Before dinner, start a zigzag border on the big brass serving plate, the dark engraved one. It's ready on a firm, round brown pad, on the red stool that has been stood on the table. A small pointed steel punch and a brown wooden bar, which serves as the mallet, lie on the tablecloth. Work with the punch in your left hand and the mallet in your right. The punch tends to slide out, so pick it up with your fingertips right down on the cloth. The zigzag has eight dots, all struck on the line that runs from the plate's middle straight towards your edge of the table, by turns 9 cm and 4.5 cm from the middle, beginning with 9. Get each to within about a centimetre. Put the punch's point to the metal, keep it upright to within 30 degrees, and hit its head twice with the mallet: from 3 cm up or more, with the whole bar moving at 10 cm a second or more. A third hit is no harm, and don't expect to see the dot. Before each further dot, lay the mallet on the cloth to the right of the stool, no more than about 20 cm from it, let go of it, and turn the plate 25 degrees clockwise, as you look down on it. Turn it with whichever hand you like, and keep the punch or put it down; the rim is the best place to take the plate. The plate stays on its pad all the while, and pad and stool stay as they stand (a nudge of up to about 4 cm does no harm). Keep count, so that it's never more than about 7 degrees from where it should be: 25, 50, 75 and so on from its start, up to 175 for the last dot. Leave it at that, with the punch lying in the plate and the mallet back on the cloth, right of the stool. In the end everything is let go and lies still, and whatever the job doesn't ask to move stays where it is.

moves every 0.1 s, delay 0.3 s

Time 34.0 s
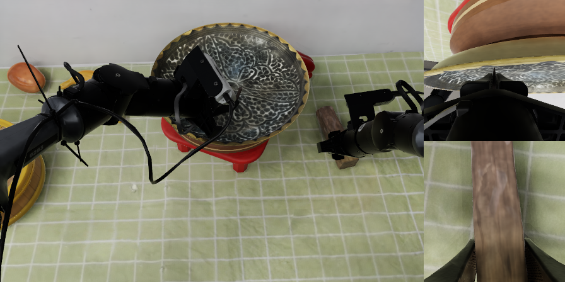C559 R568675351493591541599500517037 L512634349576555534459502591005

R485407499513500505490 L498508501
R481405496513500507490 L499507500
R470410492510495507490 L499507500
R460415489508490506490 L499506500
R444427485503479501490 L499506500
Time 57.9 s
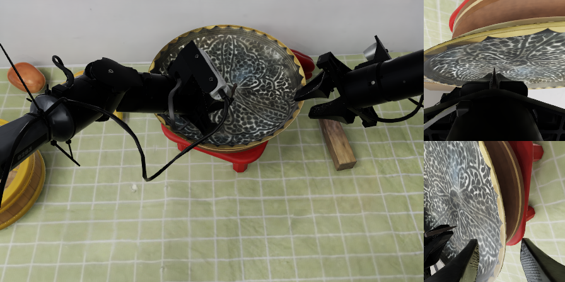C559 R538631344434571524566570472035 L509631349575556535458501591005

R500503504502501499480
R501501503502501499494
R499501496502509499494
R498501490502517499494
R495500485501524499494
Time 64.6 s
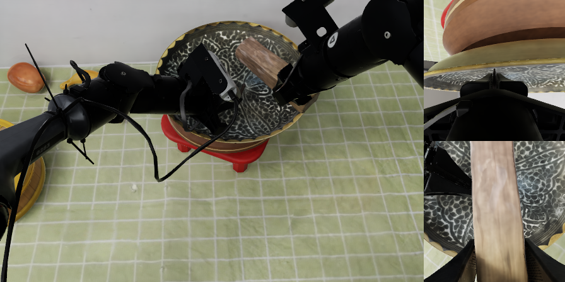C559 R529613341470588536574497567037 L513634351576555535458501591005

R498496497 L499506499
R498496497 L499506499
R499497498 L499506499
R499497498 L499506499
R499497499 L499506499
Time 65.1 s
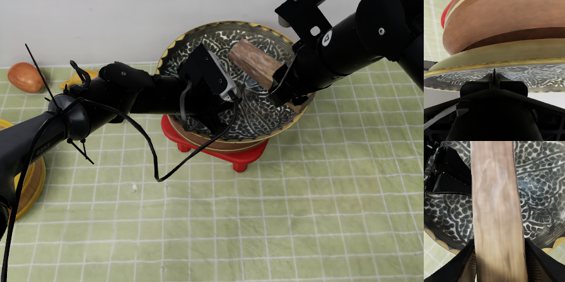C559 R529613341470589536573497568037 L513634351576555535458501591005

R499498499 L499506499
L499506499
L499506499
L499506499
R502533502491500496490 L499506499
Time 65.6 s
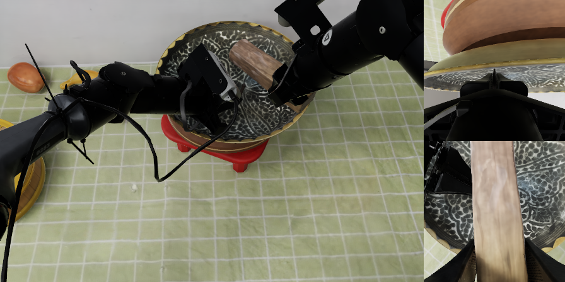C559 R528613340470589535573497568037 L513634351576555535458501591005

R503567504481500492490 L499506499
R504529503492500496490 L499506499
R504477498506499502490 L499506499
R504459497511500504490 L499506499
R504469498508500503490 L499506499
R503524501493500497490 L499506499
R502571502480500492490 L499506499
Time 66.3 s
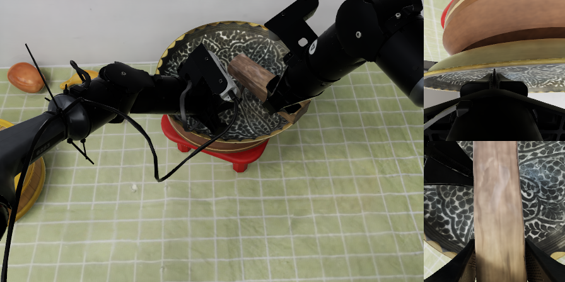C559 R528618341472591531572499569037 L513634351576555535458501591005

R503531500491500496490 L499506499
R505476497507501503490 L499506499
R505456497512501505490 L499506499
R504467498509501504490 L499506499
R503488501503501502490 L499506499
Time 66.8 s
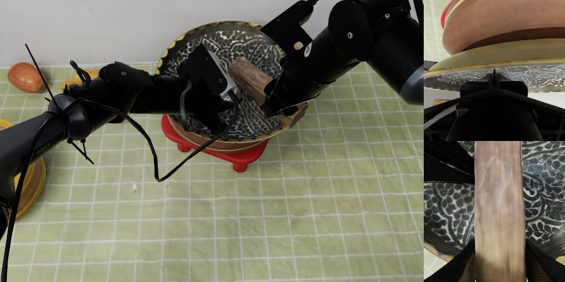C559 R528623341474593526572500569037 L513634351576555535458501591005

R503500501 L499506499
R503501501 L499506499
R503501501 L499506499
R502501501 L499506499
L499506499
L499506499
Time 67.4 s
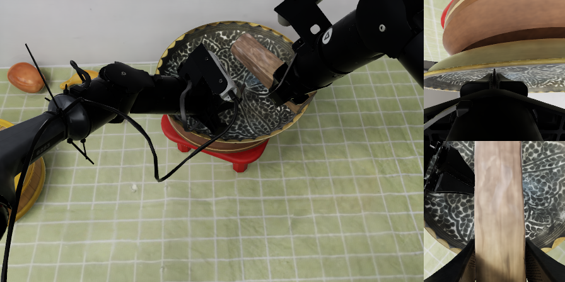C559 R529613341470589535572497569037 L513634351576555535458501591005

L499506499
L499506499
R515505503502508501490 L499506499
R530510507505516502490 L499506499
R551518513504529507490 L499494499
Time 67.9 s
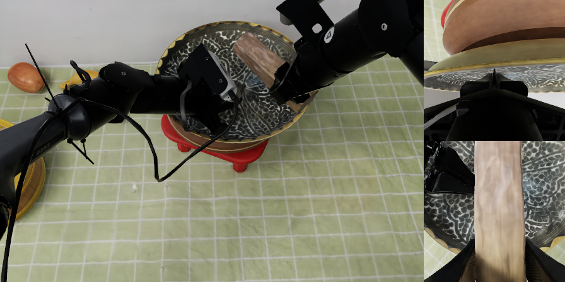C559 R529613341470589535573497568037 L513634351576555535458501591005

R565521518503537511490 L499482499
R570531519499537511490 L499481492
R567540516495534511490 L499481485
R553554511492523506490 L500482475
R542565509489515501490 L500482469
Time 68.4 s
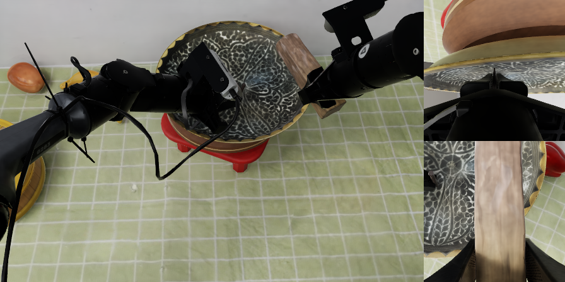C559 R546620344477587544590503543037 L513634351575557535457501590005

R529574507488506496490 L500482473
R522576505489501493490 L500482480502500497496
R516570504492499492490 L500483488502500497496
R514565504495498491490 L500484493502500497496
R511556504497498492490 L500484496502500498496
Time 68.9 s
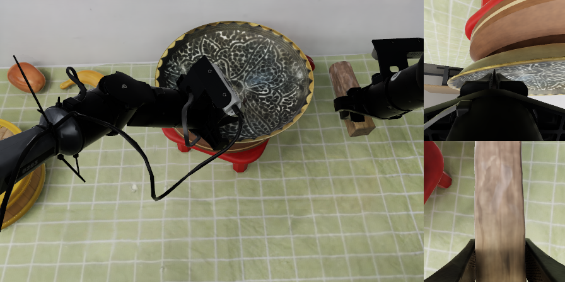C559 R565643348484592537598510516037 L513634342574559533458502591005

R508550503498498493490 L500484497
R505541502499498495490 L500484497502500498496
R503536501500499496490 L500484497502500497496
R501527501 L500486498502500498496
R500521500 L500489499
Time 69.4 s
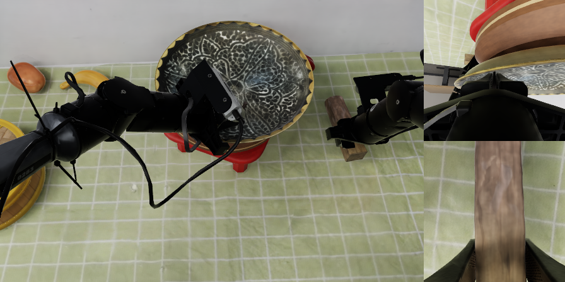C559 R570668349493595530599502516037 L513633340574559534458501591005

R499514500500499499518 L500493500
R498509499500498499518 L501496500
R495489494499502502516 L501498501
R493472489498506506500
R484448485496515519500
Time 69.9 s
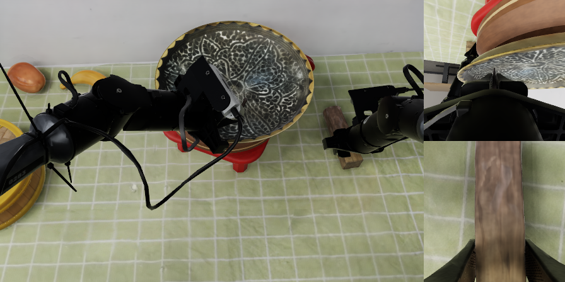C559 R571674350494595531599501515052 L513630340575557535457501590005

R475430485494522530500
R468420487493524539493
R464418487492522543493
R457426490491517542491
R451434493490514541494
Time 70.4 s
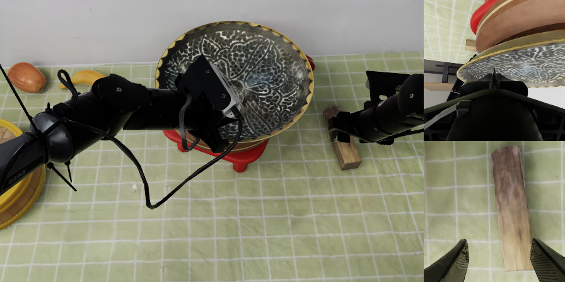C559 R565653346476592531596527495051 L513630340575557535457500590005

R454454496491508532495
R461470498492505524500
R476485499495501514500
R487495498496500507500
R492501497497498503500
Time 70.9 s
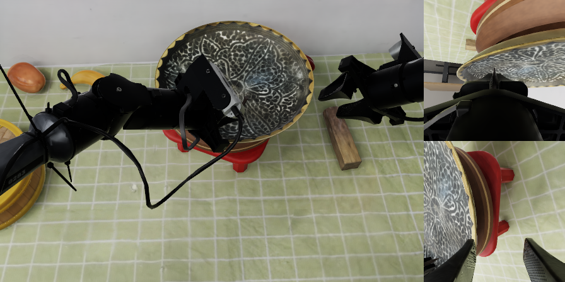C559 R549628346441574531569567472041 L513629340575557535457500590005

R494504496497498501500
R495504497497498501500
R495504497497498501500
R496503497
R497502498
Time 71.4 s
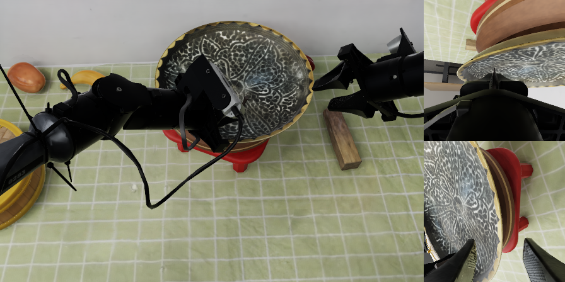C559 R547626346437571532565570471041 L513629340575557535457500590005

R499501499
hold
hold
hold
R491511505500501500495
